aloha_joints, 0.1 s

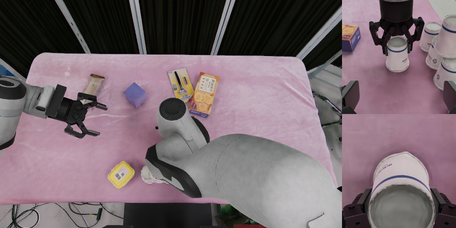R joints 12 15 15 -139 -8 153 78, 432 -20 64, 0 0 -100, -100 -2 0, 56. L joints 1 12 20 -125 -52 92 100, 460 219 216, -13 -86 -50, -99 15 0, 85. Camera 233 -16 863, 37 0 -93, 1 -100 1
[0.015, 0.215, 0.345, -2.190, -0.911, 1.614, 1.753, 1.00, 0.205, 0.256, 0.269, -2.431, -0.139, 2.675, 1.356, 0.66]

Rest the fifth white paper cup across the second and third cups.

[0.015, 0.215, 0.345, -2.190, -0.911, 1.614, 1.753, 1.00, 0.210, 0.271, 0.259, -2.430, -0.157, 2.689, 1.369, 0.66]
